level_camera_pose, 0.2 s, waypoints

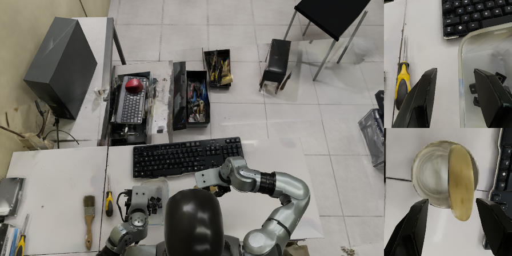R 67 936 258, -32 94 -8, -18 3 98, 50. L -186 988 241, -16 68 71, 97 23 0, 38. Camera 1085, 0 89 45, 100 0 0
R517734314468594492482503598050 L454747310484568571597523500038

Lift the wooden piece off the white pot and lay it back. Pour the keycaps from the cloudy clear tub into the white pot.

R514733316470595493477500597049 L454747311482567572597524501036
